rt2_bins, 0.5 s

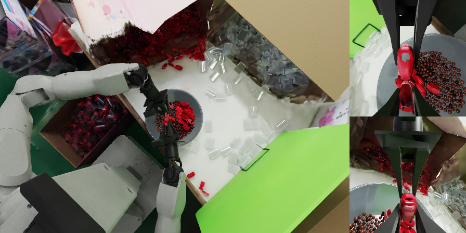R 419 14 205, 63 77 -13, 70 -49 51, 19. L 450 51 195, -11 -78 -62, -72 49 -49, 18. Camera 385 -68 1225, 7 8 -99, 68 -74 -1

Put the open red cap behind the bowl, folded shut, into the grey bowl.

0 128 128 128 128 128 128 233 127 127 129 126 128 127 169
